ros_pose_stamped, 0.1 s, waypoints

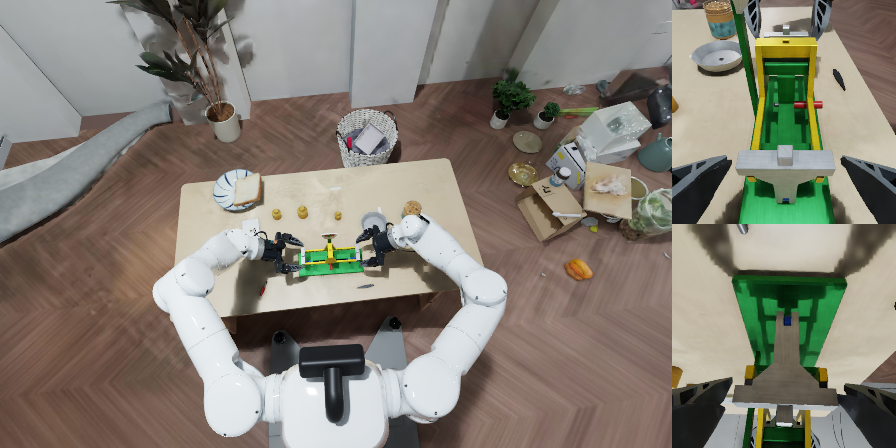R 467 -112 100, -1 70 -72, -100 -2 -1, 78. L 461 99 100, 3 -82 -57, -100 -3 -1, 78. Camera 1 -6 1289, 44 -2 -90, -5 -100 0
right_pose: {position: {x: 0.4665, y: -0.1124, z: 0.0995}, orientation: {x: -0.663, y: 0.646, z: 0.268, w: 0.265}}
right_gripper: {position: 0.0779}
left_pose: {position: {x: 0.4611, y: 0.0992, z: 0.0999}, orientation: {x: 0.635, y: -0.619, z: 0.333, w: 0.320}}
left_gripper: {position: 0.0782}

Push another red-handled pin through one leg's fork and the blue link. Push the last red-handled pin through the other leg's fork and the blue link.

right_pose: {position: {x: 0.4583, y: -0.1438, z: 0.1101}, orientation: {x: -0.663, y: 0.646, z: 0.271, w: 0.264}}
right_gripper: {position: 0.0732}
left_pose: {position: {x: 0.4509, y: 0.1339, z: 0.1110}, orientation: {x: 0.670, y: -0.589, z: 0.335, w: 0.303}}
left_gripper: {position: 0.0734}
